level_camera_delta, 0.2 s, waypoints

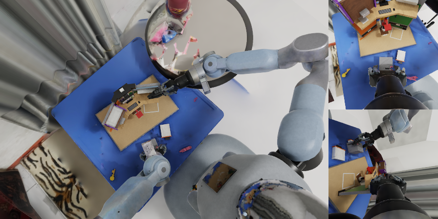R -55 1072 220, -90 15 -40, -21 -97 10, 19. L -53 1244 6, -10 96 25, 92 -1 38, 78. Camera 1304, 0 99 15, 100 0 0

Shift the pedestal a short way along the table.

R500500500500500500501 L499507500500500500501
